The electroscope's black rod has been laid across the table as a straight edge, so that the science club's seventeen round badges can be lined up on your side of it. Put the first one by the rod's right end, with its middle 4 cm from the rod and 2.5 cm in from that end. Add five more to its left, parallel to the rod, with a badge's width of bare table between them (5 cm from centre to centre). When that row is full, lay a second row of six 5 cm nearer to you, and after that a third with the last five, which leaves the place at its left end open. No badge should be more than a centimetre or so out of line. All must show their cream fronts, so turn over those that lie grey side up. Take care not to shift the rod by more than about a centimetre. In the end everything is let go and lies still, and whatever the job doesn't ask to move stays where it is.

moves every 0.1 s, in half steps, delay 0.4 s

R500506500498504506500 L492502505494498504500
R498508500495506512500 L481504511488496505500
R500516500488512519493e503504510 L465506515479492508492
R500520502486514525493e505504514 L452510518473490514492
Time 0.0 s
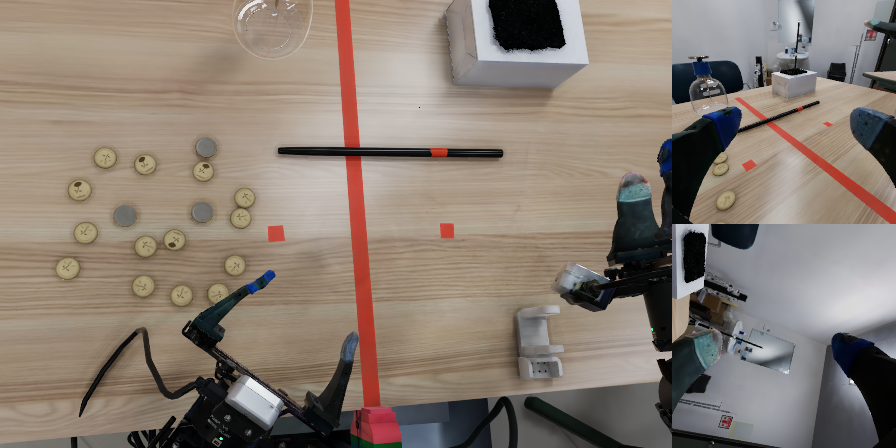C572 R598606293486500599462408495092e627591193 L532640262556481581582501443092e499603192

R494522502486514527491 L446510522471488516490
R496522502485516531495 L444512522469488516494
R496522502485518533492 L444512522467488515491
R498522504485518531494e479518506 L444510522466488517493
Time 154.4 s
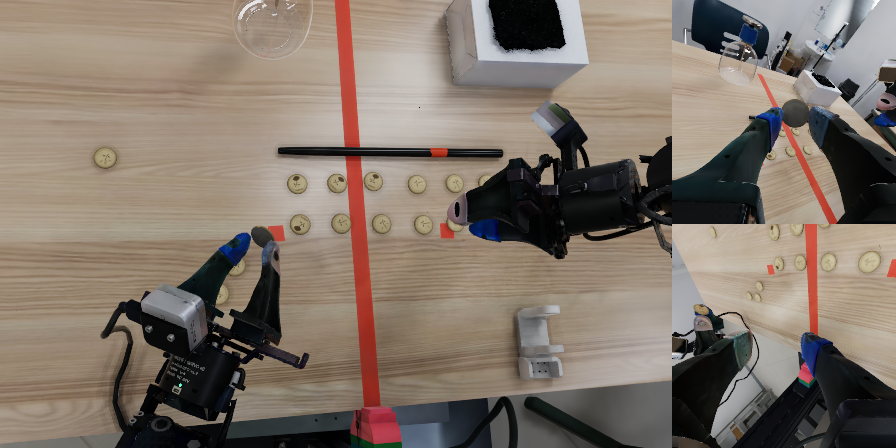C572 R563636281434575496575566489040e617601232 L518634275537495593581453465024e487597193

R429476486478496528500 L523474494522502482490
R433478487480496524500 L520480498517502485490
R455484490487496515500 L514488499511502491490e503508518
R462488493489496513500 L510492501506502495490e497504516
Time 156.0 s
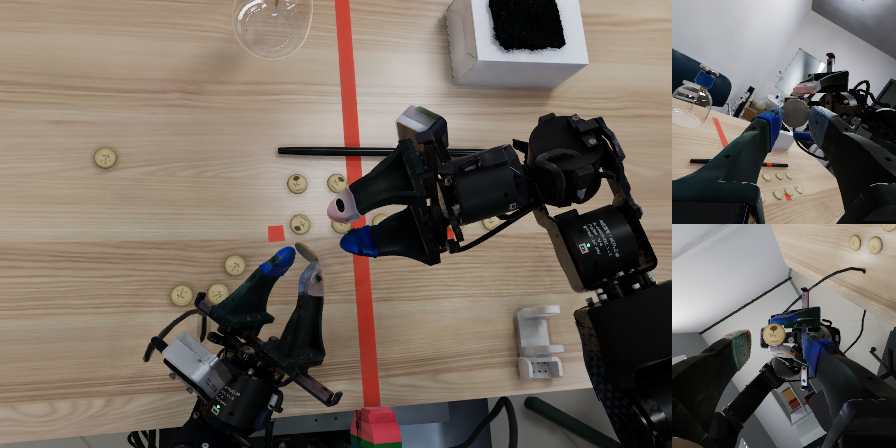C572 R530625274410533472542584466042e595604238 L525623270533458585567447448024e493602197

hold
hold
hold
hold
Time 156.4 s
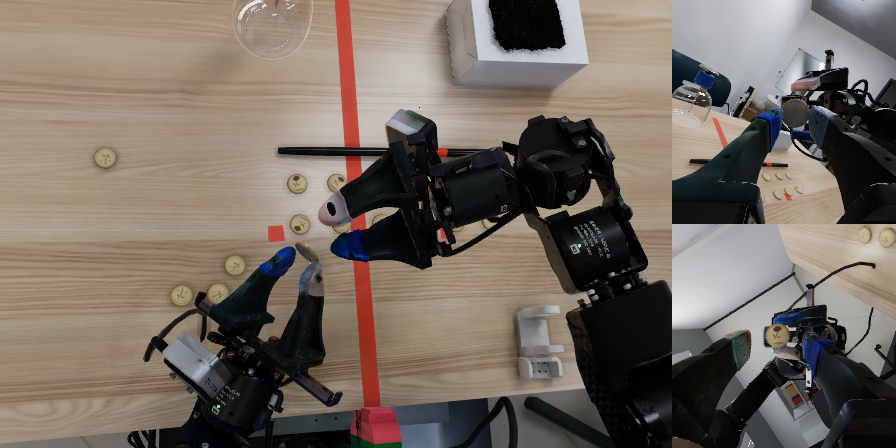C572 R528624273409530470540584464042e594604238 L526623270533458585567447448024e493602197

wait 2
R493500493
R487500487
R487500483
R489500485
R489502485
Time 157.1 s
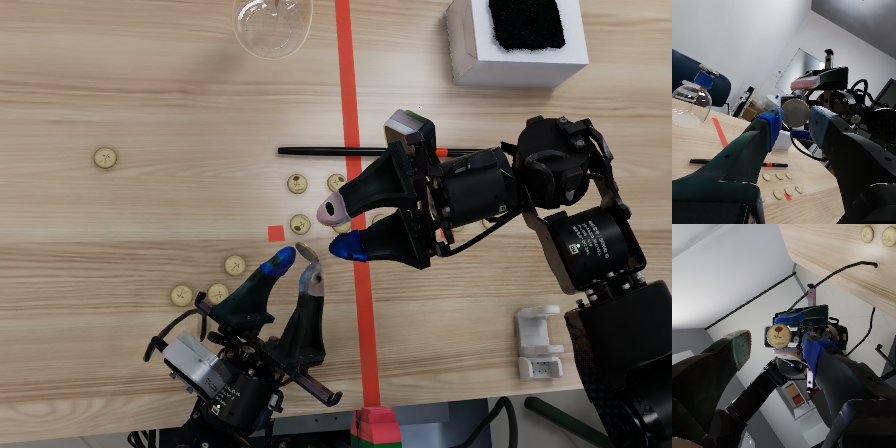C572 R528624273409530471539585464042e594605237 L526623270533458584567447448024e493602197

R489502485
R493502487
R493500489
R493502489
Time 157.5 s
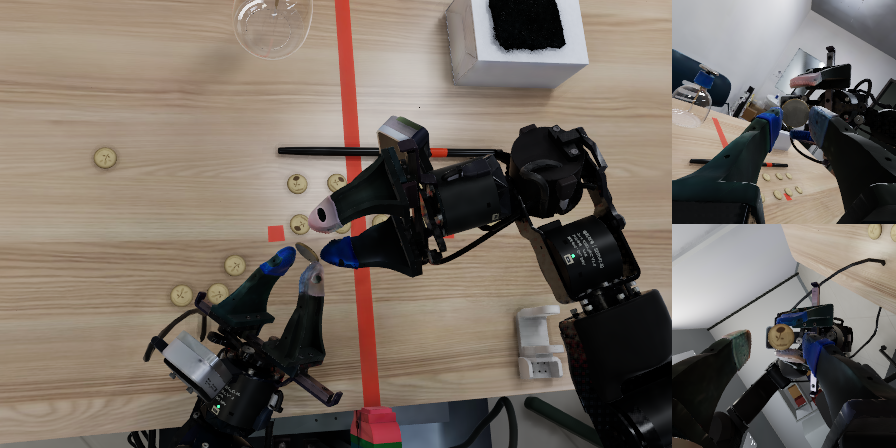C572 R526624271409529471538585463042e593605236 L526623270533458584567447448024e493602197

R495500492502498500484
R498502494500498498484
R498502494500498498477
R498500496500498500485
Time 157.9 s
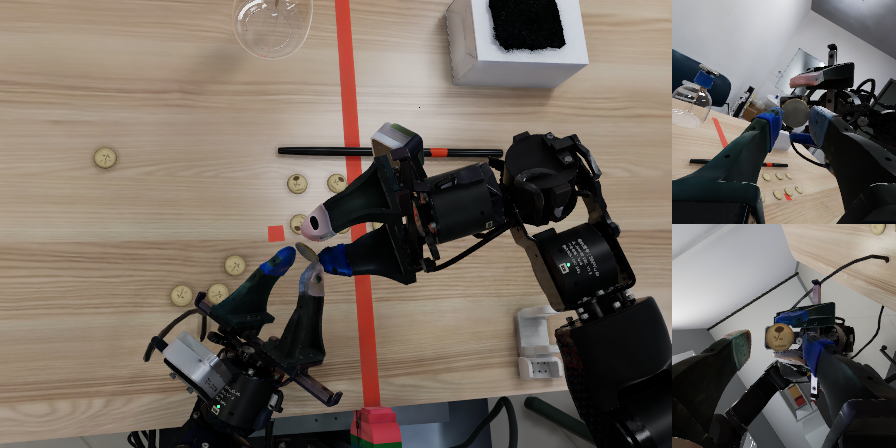C572 R524624270409529471538585463042e592606234 L526623270533458584567447448024e493602197

R498500496502498500489
R498500496502498500489
R498500496500498500489
hold
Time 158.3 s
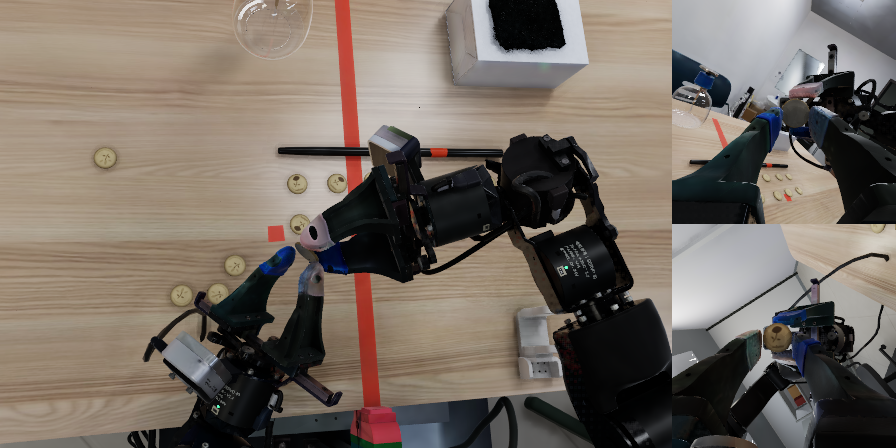C572 R524624269409529471539584463024e592606234 L525623270532457584567447448024e493603197

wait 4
L500500500500500500516
L500500500500500500516
L500500500500500500511
R502500502 L498500498
R505500506 L493498493
R509502511 L489498487
